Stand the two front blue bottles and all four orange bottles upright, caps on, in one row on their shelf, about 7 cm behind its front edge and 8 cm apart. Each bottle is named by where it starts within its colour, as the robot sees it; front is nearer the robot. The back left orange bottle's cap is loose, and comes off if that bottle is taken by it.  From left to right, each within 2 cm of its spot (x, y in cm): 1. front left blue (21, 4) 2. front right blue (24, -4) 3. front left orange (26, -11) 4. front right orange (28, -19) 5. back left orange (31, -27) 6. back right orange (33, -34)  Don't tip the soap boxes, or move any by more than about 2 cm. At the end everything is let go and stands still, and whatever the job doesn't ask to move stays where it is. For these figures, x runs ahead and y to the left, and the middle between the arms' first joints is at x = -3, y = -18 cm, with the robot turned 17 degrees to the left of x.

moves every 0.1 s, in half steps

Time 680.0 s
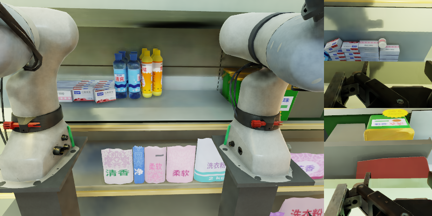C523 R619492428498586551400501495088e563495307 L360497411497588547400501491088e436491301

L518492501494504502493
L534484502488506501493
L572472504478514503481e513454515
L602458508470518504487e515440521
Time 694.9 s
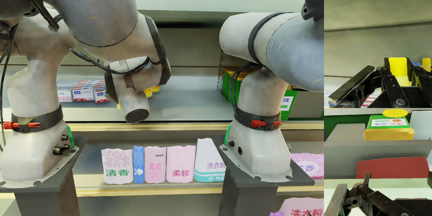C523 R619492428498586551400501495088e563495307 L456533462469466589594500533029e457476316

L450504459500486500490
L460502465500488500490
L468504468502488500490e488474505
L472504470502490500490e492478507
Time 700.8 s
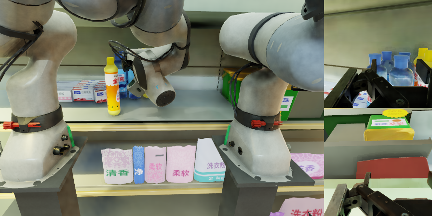C523 R619492428498586551400501495088e563495307 L466537483458477588590498543066e477476335

L522480537508510506500
L524480534508510506500
L524480530508510506500
L525478524508510506500
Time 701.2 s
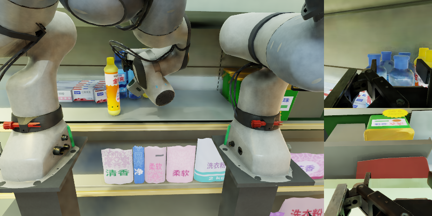C523 R619492428498586551400501495088e563495307 L466538486458477588590499543066e479478336

L525478522508510506500
L525478520508510506500
L525478520508510506500
L521482515508508504500
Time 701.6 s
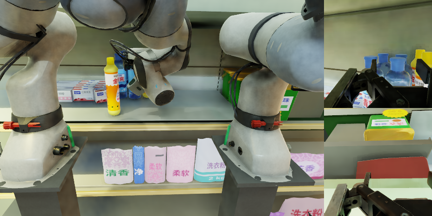C523 R619492428498586551400501495088e563495307 L468536487461475588592499540066e479479336

L513486511506506504500
L508492506
L502496502
hold
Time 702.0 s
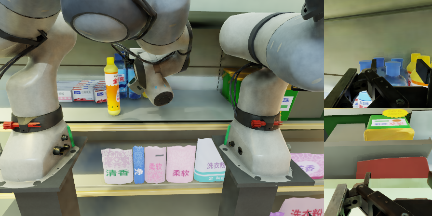C523 R619492428498586551400501495088e563495307 L469535489463472589592500538066e480483335

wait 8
L498502496
L498502498
L496502498
L496502498
L496502498
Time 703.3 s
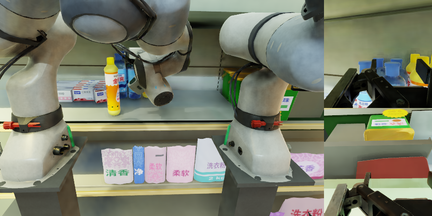C523 R619492428498586551400501495088e563495307 L469535489464472589593500538066e480483335

L496502498
L496502498
L496500498
L494500500
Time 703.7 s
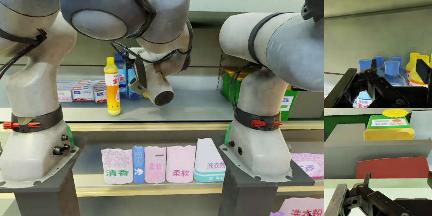C523 R619492428498586551400501495088e563495307 L470535488463473589593499538066e480482335

L494498500
L496498500
hold
hold
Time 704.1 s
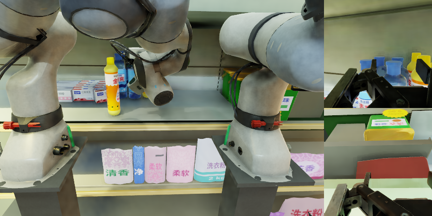C523 R619492428498586551400501495088e563495307 L469535488463473589592500538066e480482335

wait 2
L499502514500500500491
L498504528500500500491
L491510552500502500482
L485516573502506498491
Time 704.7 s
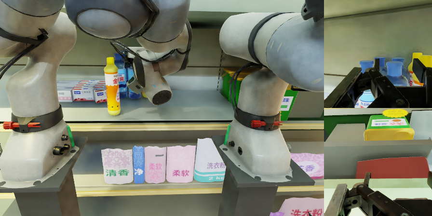C523 R619492428498586551400501495088e563495307 L467535491464473589593501538052e481482337

L483518587502508498492
L482516589504510498500
L491510576506510500500
L500506566508510502500
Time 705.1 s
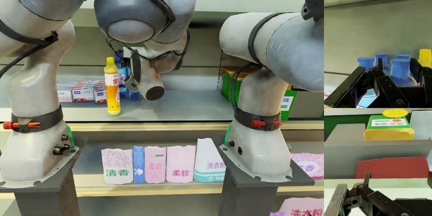C523 R619492428498586551400501495088e563495307 L462538501464476590593499537048e487484345

L506504557508510504500
L511504549508510504500
L507504545508508504500
L505504542506506504500
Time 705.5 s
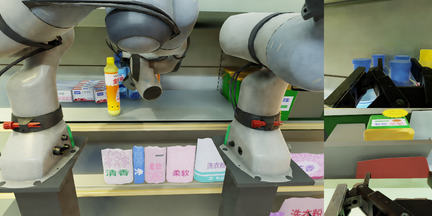C523 R619492428498586551400501495088e563495307 L462538505466475591594499535048e489488348

L506504536506506502500
L508504531506506502500
L510502525506506502500
L511502521504506502500
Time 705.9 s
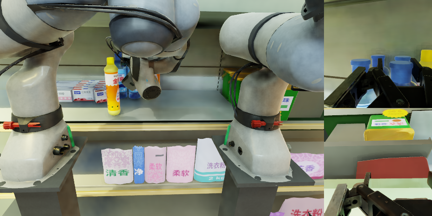C523 R619492428498586551400501495088e563495307 L461538507466474591594499535048e490490350

L511504519504506502500
L511504519504504502500
L509500517506504504500
L503496514506502506460e508554495
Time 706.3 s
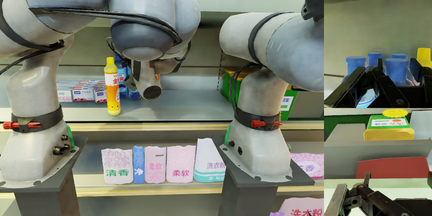C523 R619492428498586551400501495088e563495307 L463539508468475591594498533048e491492350

L497494510506502506460
L494494506506500504460
L496494502506500502466
L498494498504498502466
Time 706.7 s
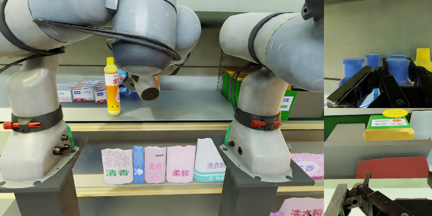C523 R619492428498586551400501495088e563495307 L463539510470473591595500531034e492498349

L496494496502498500466
L496496494
L496496494
L496496494
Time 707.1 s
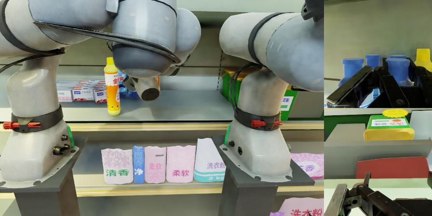C523 R619492428498586551400501495088e563495307 L463539510470472591595499532034e492499349

L496496494
L498490494
L498486494
L498480494
L498474494
L498474494
L496474494
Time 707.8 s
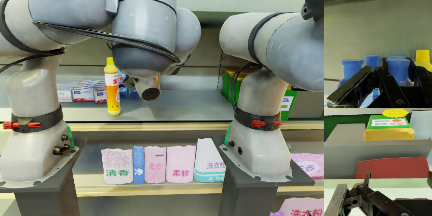C523 R619492428498586551400501495088e563495307 L463538510470472591595499531034e492499349

L494478494
L494482494
L492482494
L492482494
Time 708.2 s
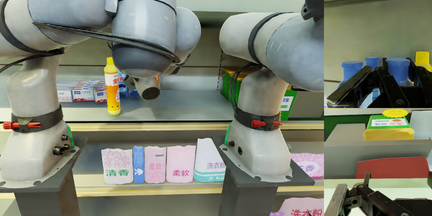C523 R619492428498586551400501495088e563495307 L463537510469472591595499532034e491499349

L494486494
L496492496
hold
L500504498
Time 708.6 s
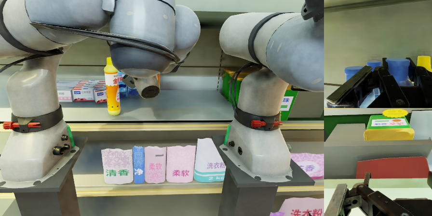C523 R619492428498586551400501495088e563495307 L462535509469471591595500532034e491498348

L500504500
L500504502
hold
hold
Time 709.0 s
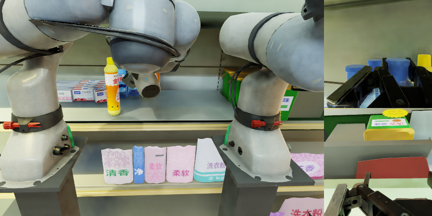C523 R619492428498586551400501495088e563495307 L462535509469473591595500532034e491496348

hold
hold
hold
hold
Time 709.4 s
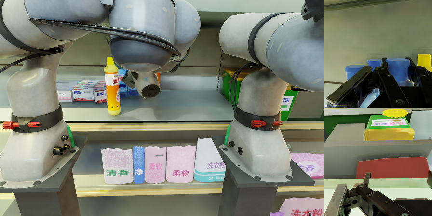C523 R619492428498586551400501495088e563495307 L462535509469473591595500532034e491496348

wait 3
L504500502
L504500502
L511500487
L516500471
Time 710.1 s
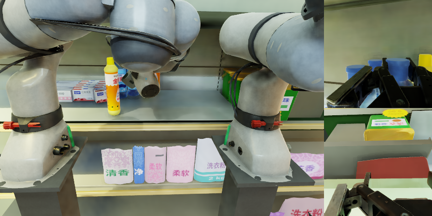C523 R619492428498586551400501495088e563495307 L462535509469473591595500533034e490495348

L524500441502498500490
L529500416502494500490
L519500415502492500490
L514502403500492500490
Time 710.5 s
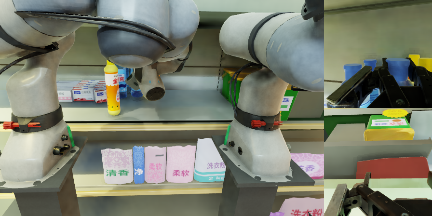C523 R619492428498586551400501495088e563495307 L468535502470472591595500532034e487492342

L504504398498490500490
L498504396498488500490
L497504390498492500490
L495504385
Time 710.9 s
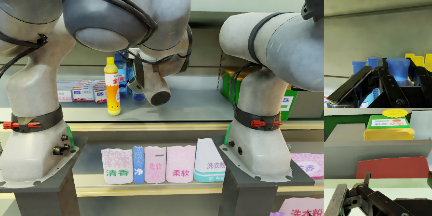C523 R619492428498586551400501495088e563495307 L471535489468472591594500533034e480485333

L491504387500496500490
L489504385500498500490e418456429
L487504391500500500490
L486502405
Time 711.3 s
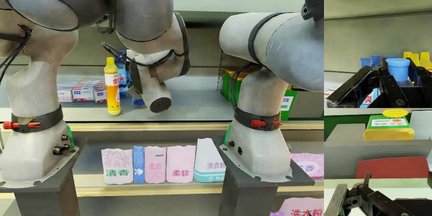C523 R619492428498586551400501495088e563495307 L473535476470473591595499531034e471479325

L483502417
L482504429500496502490
L482506441
L481506453
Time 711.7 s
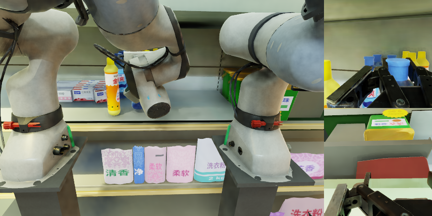C523 R619492428498586551400501495088e563495307 L473536466472473592596499529034e462474320

L481508459502496502490
L482508463
L482508463
L484506467
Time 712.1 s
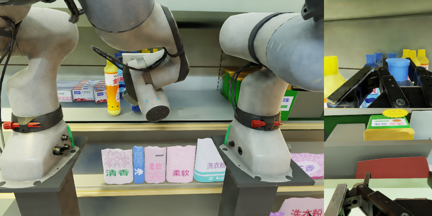C523 R619492428498586551400501495088e563495307 L473537463472473592596499529034e460473320

L484508473
L483512477
L483516481
L485512483
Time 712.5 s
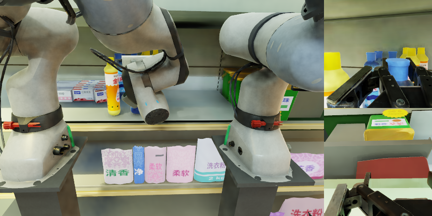C523 R619492428498586551400501495088e563495307 L473539461472473592596500529034e460473319

L485506485504494500490
L485502489504494500490
L485502489504494500490
L487502489504494500490
L487502489504494500490
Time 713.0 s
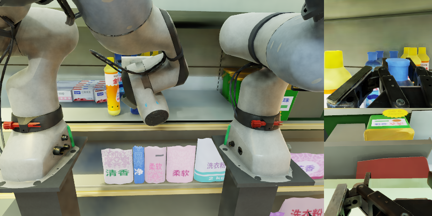C523 R619492428498586551400501495088e563495307 L472539461471473592596499530034e460473319

L491502491
L494502494
hold
hold
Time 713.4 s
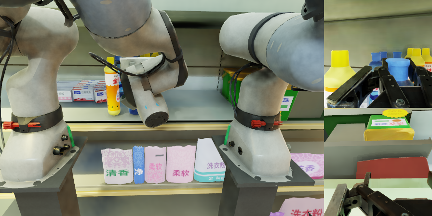C523 R619492428498586551400501495088e563495307 L470539460470472591595499531034e460474319

L504502500
L506502500
L506502500
L506502500
L504502500
L504502500
L504502500
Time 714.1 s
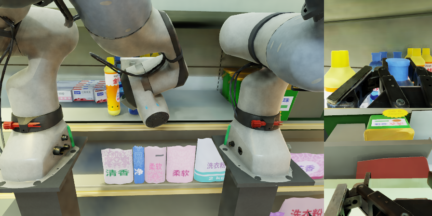C523 R619492428498586551400501495088e563495307 L471539460469472591595500532034e460474319

L504502500
L504502502
L502502502
hold
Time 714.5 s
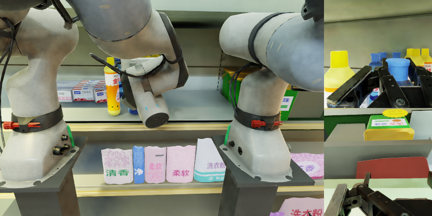C523 R619492428498586551400501495088e563495307 L471539460470471591595500531034e460475318

hold
hold
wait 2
L500504502498500498519
L500504500498500498519
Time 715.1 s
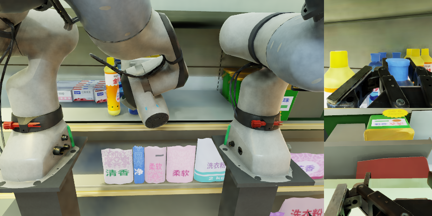C523 R619492428498586551400501495088e563495307 L471539460470471591595500531037e460475318

L500504500498500498519
L500500500498500498513
hold
L498496500
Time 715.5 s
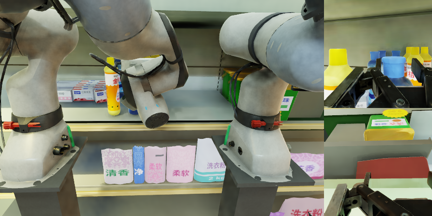C523 R619492428498586551400501495088e563495307 L471540460470472591595500531053e460475318

L498496500
L498496500
hold
hold
hold
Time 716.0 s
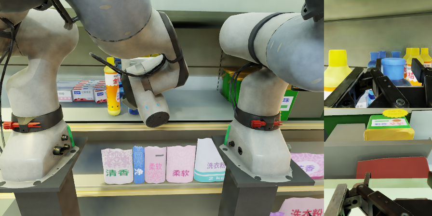C523 R619492428498586551400501495088e563495307 L471539460470472591595499531053e459475318

L503502482
L510502467
L523508447
L536512434
L548524439
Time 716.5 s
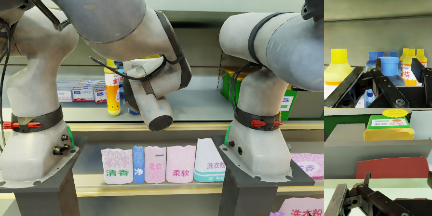C523 R619492428498586551400501495088e563495307 L475540454471471591596498530053e457475316

L551532451
L556540477498494504508
L558542498500490504508
L562544528502488504516
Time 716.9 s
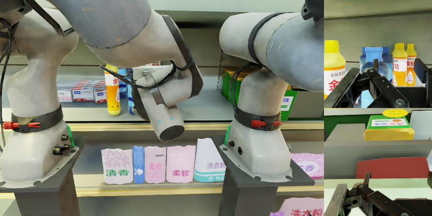C523 R619492428498586551400501495088e563495307 L484544450472473592596499529061e459477316

L565544552504488504509
L547532547506490504508
L540528559508494504505
L540526567508496506505
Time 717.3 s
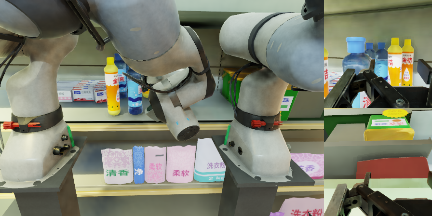C523 R619492428498586551400501495088e563495307 L491548457467473590594498534072e469483322

L533522554508498506505
L528520568506498506500e551572525
L521518579506498506500
L517514577504500506500
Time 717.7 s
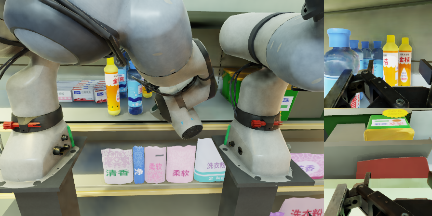C523 R619492428498586551400501495088e563495307 L493551466466471589594498535074e475490325

L508506589504498506500
L502500596504498506500
L500498598504498506500
L503498576502500506500
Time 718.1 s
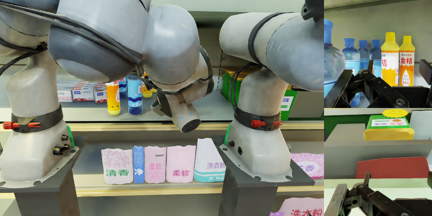C523 R619492428498586551400501495088e563495307 L491551478463470588592498538074e481497331

L502500568502500506500
L502500560500500506500
L503500556
L503500552500500504500
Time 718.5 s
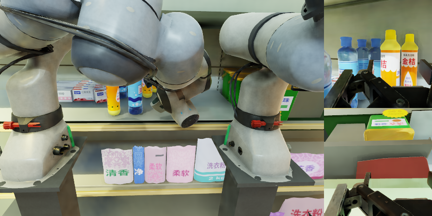C523 R619492428498586551400501495088e563495307 L490552485461471587592498540074e485499335

L503500546
L503500540500500506500
L504500538
L504500536500500506500
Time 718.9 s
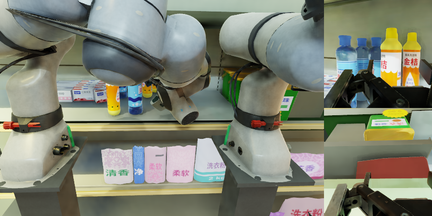C523 R619492428498586551400501495088e563495307 L488552488459471587591497542074e487500338

L504502536500500506500
L504502536500500506500
L504502534500500506500
L504500528500500506500
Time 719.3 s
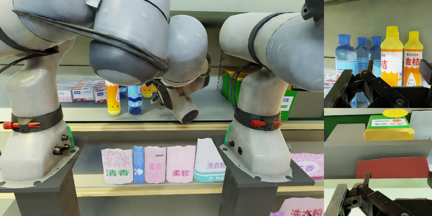C523 R619492428498586551400501495088e563495307 L488552491458472586590497543074e488500340

L506500524500502506500
L509500519500502506500
L509498517500502506500
L509498517500502506500
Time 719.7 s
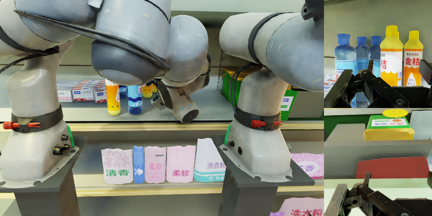C523 R619492428498586551400501495088e563495307 L488552492457472586590497544074e488500341

L507498516500502506500
L505498516500502506500
L503500512
L501500508
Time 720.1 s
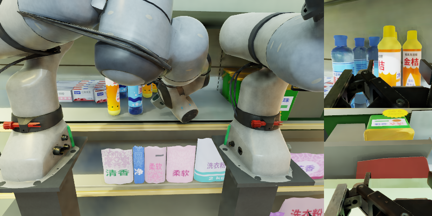C523 R619492428498586551400501495088e563495307 L488552494459471586590499543074e489501343

hold
hold
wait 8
L495502510498496498500
L491504523496490498500
